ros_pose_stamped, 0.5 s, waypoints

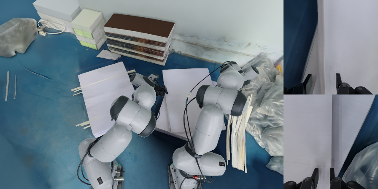R 525 -573 84, -1 34 -94, 4 -94 -34, 24. L 543 -163 80, 2 -71 -71, 2 -71 71, 45. Camera -86 21 1237, 47 0 -88, -1 -100 -1
right_pose: {position: {x: 0.5250, y: -0.5733, z: 0.0842}, orientation: {x: -0.985, y: -0.019, z: 0.002, w: 0.173}}
right_gripper: {position: 0.0236}
left_pose: {position: {x: 0.5427, y: -0.1632, z: 0.0804}, orientation: {x: 0.924, y: 0.012, z: 0.006, w: 0.382}}
left_gripper: {position: 0.0446}

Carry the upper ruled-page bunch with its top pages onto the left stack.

right_pose: {position: {x: 0.5205, y: -0.5333, z: 0.0780}, orientation: {x: -0.980, y: -0.013, z: 0.010, w: 0.199}}
right_gripper: {position: 0.0233}
left_pose: {position: {x: 0.5420, y: -0.1640, z: 0.0798}, orientation: {x: 0.924, y: 0.010, z: 0.006, w: 0.381}}
